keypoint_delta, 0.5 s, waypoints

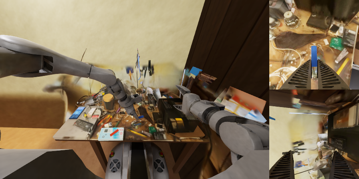R 264 296 430, -3 30 95, 0 95 -30, 119. L 21 524 457, 38 92 13, 35 -1 -94, 16. Base. Camera 592, 0 50 86, 100 0 0

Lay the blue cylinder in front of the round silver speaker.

R500500500500504499500496501 L577497612494500482518499462 B500500500
